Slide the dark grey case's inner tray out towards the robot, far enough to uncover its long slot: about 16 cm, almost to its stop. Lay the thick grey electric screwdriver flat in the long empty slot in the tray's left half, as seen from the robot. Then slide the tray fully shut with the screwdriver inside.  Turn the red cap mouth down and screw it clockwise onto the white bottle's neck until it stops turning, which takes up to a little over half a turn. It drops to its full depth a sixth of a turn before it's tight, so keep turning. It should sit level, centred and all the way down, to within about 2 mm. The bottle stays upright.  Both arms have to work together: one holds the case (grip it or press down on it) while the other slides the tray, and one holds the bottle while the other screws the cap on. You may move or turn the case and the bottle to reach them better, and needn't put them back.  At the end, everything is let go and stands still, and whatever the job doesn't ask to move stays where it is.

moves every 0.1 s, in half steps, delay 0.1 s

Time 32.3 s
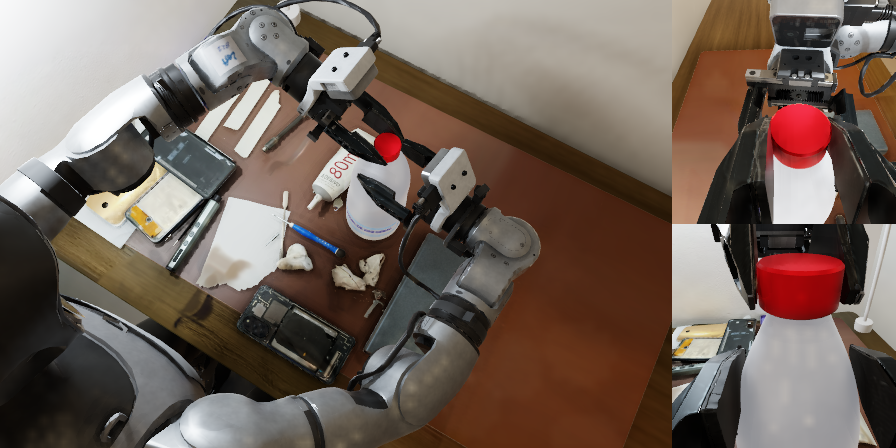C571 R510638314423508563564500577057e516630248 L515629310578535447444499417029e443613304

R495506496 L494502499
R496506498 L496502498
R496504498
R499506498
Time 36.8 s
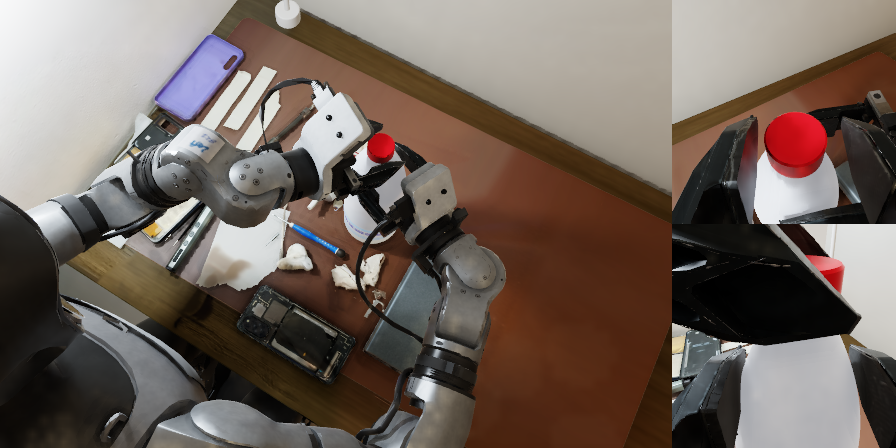C571 R510638314443508582582499557056e517632233 L515629313582535545548500412046e441633300

R504504499
R504504499
R506506501
R506506501 L500500500500500500460
R506506501 L500500500500500500460
R506504501 L502500499500500500470
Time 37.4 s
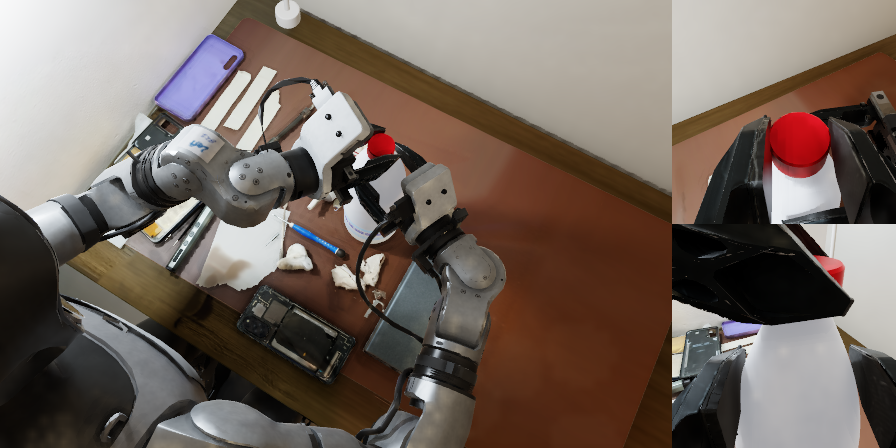C571 R510638314443508582582499557056e517632233 L515628313582535546549501413030e441633300

R506504501 L501502497500500500472
R504506499 L501502497500500500472
R504506499 L501500497500500500472
R504506499497498499490 L502502496501516502490
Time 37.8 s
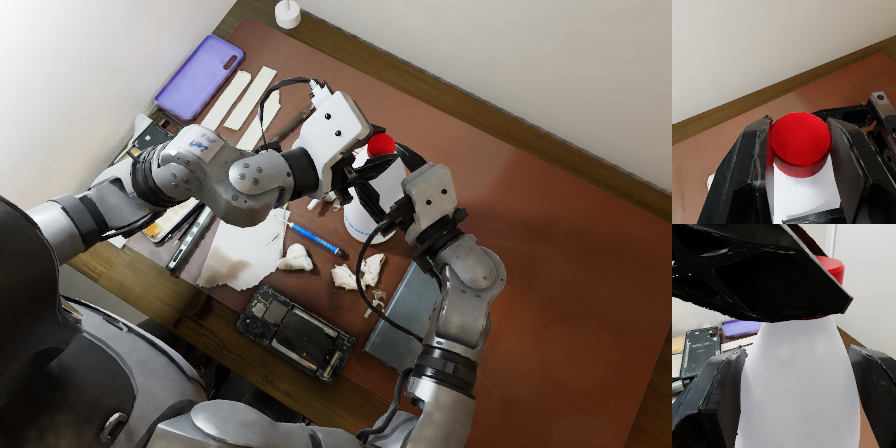C571 R510638314443508582582499557056e517632233 L515628313582535546549500413029e440633300

R504506499497494499490 L504502495501534502490
R504506499497490499490 L503502491501546502490
R504506499497490499490 L502504489501546502490
R504506499497490499490 L503504491499546503490
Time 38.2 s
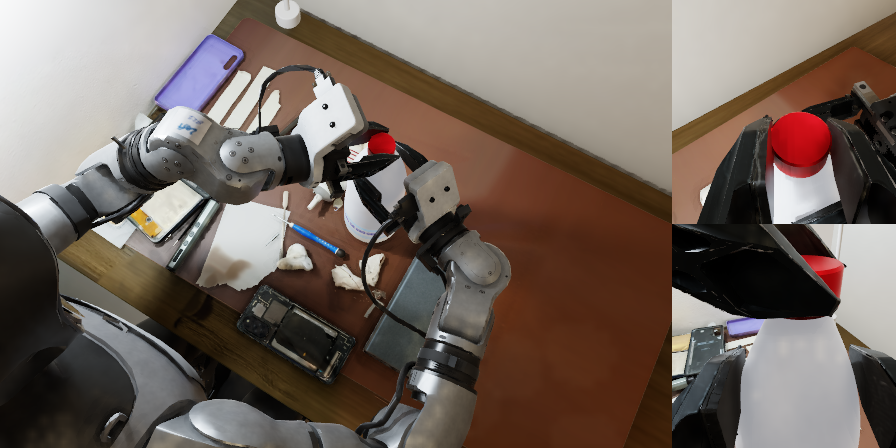C571 R510638314440508579580499561056e517632235 L515628313589535530531500405029e436630304

R503506498497490502490 L503506491499546503490
R503506498497490502490 L502506492498546501490
R503506498497490499490 L499506491498546501490
R502506499497488499490 L499506491499546503490
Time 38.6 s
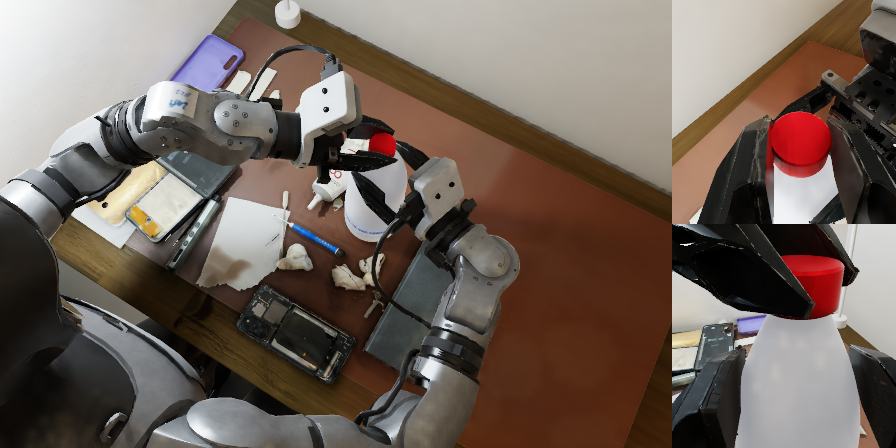C571 R510638314434508575575499566056e517632238 L516628312594534504505500400029e431626308

R502506499497488499490 L498506494499546503490
R502506496498488501490 L497508495498546504490
R502504496498488501490 L497506495497546502490
R501504497499488498490 L494506494498546504490
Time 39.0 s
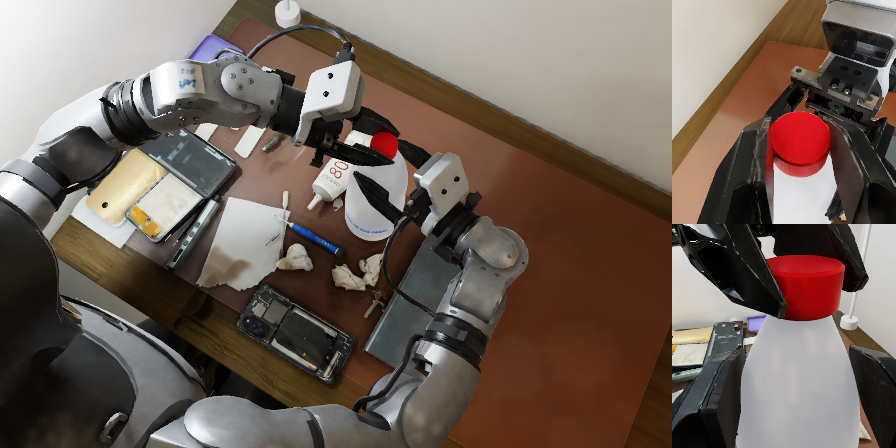C571 R510638314429508570570500571056e517631242 L516629311592535479478501403029e431621310

R499504496499488498490 L493506493498548504490
R498504497499486498490 L492506496498548504490
R498504497499486498490 L493506497498546501490
R495504496499488498490 L492506498498532501490
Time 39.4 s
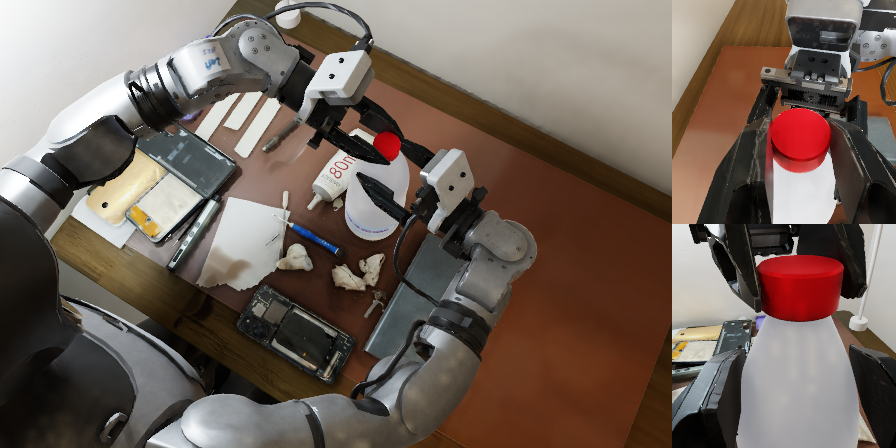C571 R511638314425508566566501575056e517630246 L516629310582535455452500412030e437616308

R493504497501492497490 L488506501498516501490
R493504497 L490504499499506503490
R493504497 L492502498
R493504497 L493502497
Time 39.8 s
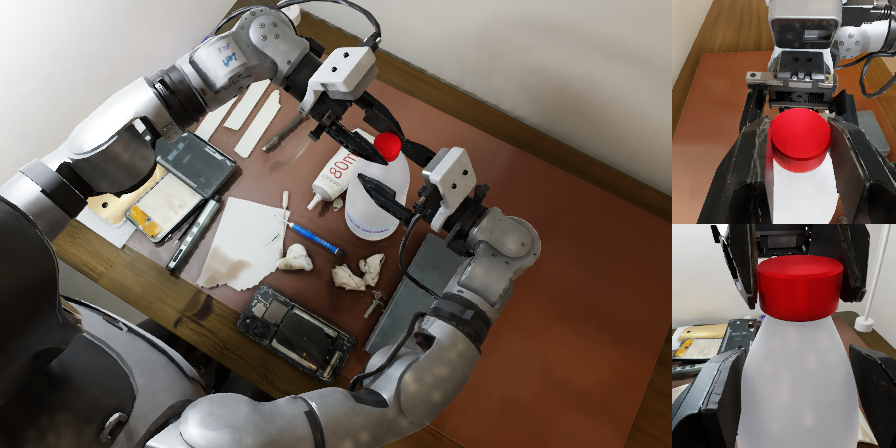C571 R511638314423508564564501577056e517629248 L516629310578534447444500417030e443613304

R493504497 L493502497
R494504499 L493502497
R496504498 L496502498
R498504497
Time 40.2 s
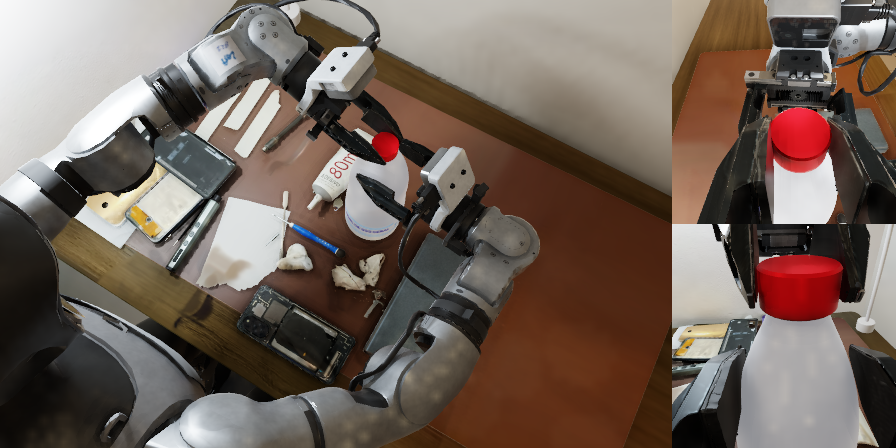C571 R510638314423508563563500578056e517629248 L515629310577535447443500418029e443613304

R499504498
R499504498
R499504498
R499504498
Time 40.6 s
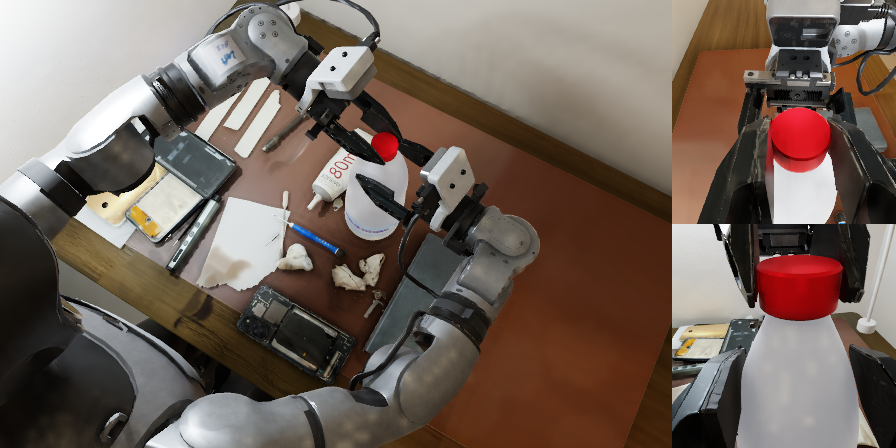C571 R510638314422508563563500578056e516629248 L515629310577535447443499418029e443613304

R499504498
R499504498
R499504498
R499504498
R499504498499500498525 L500502500500500500518
R499504498499500498525 L500502500500500500518
R500502500500500500520 L504502502500498500514
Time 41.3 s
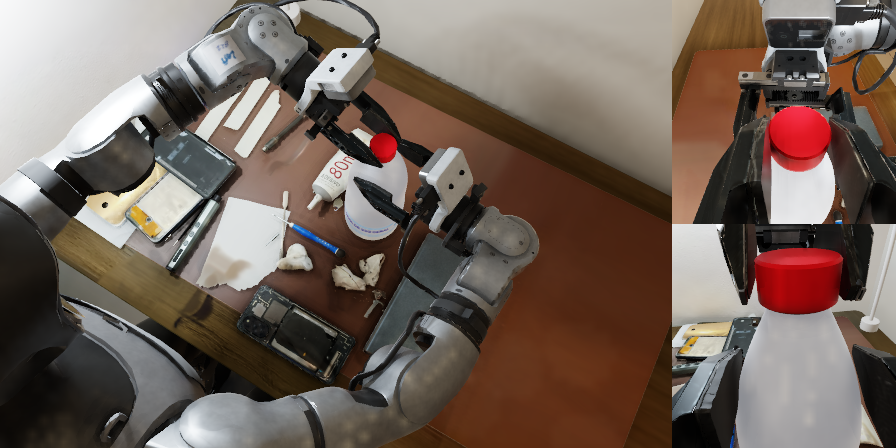C571 R510641313422510562562503578068e516629248 L514630309575536444441498419038e443613304

R499478506510498501500 L508492512504494495500
R501476504512500499500 L506490508504494495500
R502482503509500499500 L503488505504498495500
R501490502 L502492499
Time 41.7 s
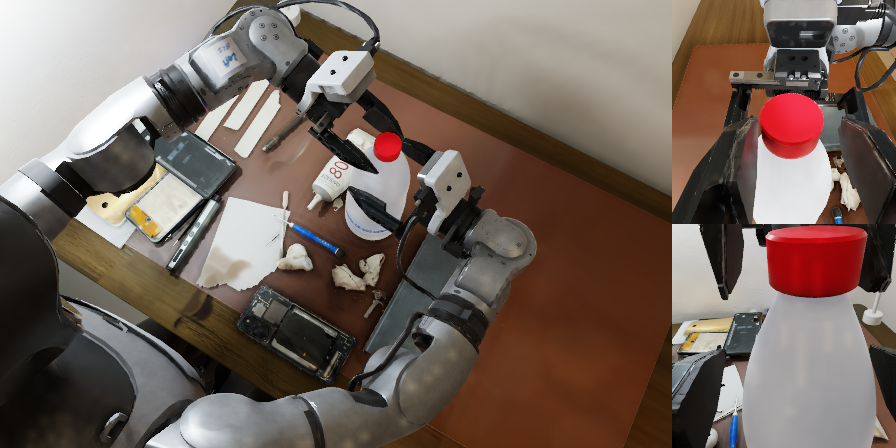C571 R509640313422510561562502578079e516630247 L514630309576537446442498418046e443613304

R518498488498514497500 L477488516
R530500473494528494500 L450478529
R524500474495526496500 L453482520
R519496478495524496500 L460502476501506504500
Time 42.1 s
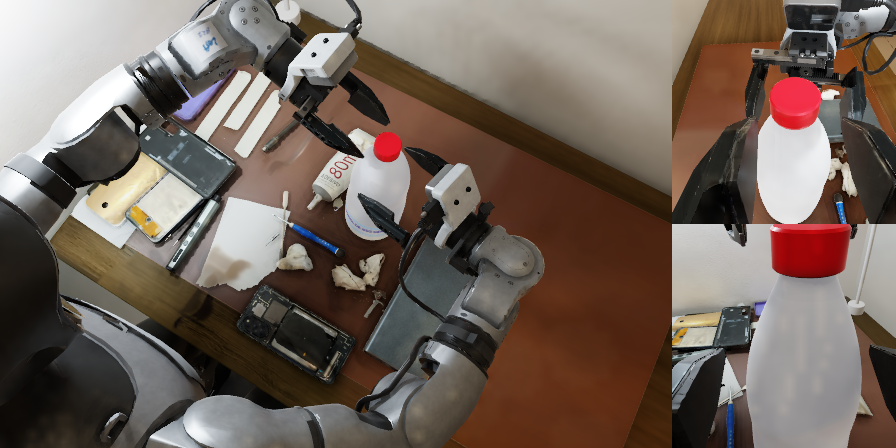C571 R513641309429514569570502572079e518630240 L509628314577537448444500417046e437613308

R530500473493530493500 L460518448503506508500
R528500474493524493500 L466516450503506508500
R523504477489514488500 L472518437503508508500
R528516474480512482500 L469524436504506507500
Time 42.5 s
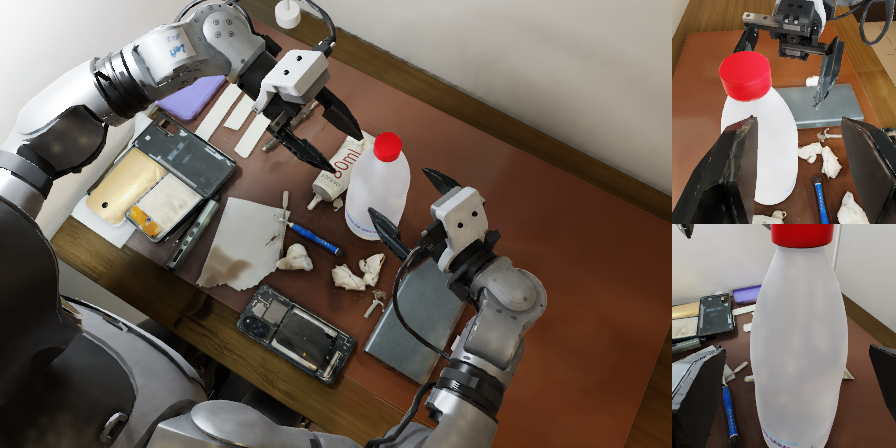C571 R518642305440520577579501561079e519628230 L502630308574541447442499419046e427617312

R525522473479510483500 L470522448503504505500
R520526477476504482500 L473522441503504505500
R522532475472500480500 L469524439504502507500
R522530478476500482500 L471522450503502508500
